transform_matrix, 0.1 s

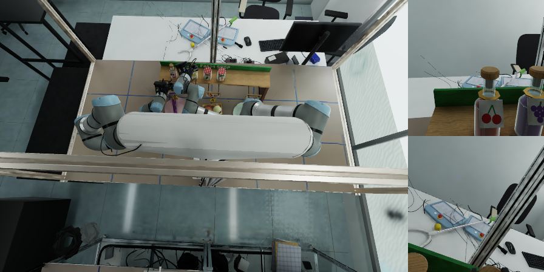R 660 149 395, 90 -22 -38, -3 -90 44, 31. L 567 345 328, 94 -9 -32, -10 -100 1, 62. Camera -233 23 1540, 29 2 -96, 4 -100 -1
right matrix: 0.439 -0.028 0.898 0.660 0.384 -0.898 -0.216 0.149 0.812 0.439 -0.383 0.395; gripper: 0.031
left matrix: 0.319 -0.097 0.943 0.567 -0.022 -0.995 -0.095 0.345 0.947 0.009 -0.320 0.328; gripper: 0.062

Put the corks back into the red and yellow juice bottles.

right matrix: 0.442 -0.031 0.897 0.664 0.380 -0.899 -0.219 0.151 0.812 0.438 -0.385 0.392; gripper: 0.018
left matrix: 0.320 -0.097 0.943 0.567 -0.023 -0.995 -0.094 0.345 0.947 0.009 -0.321 0.328
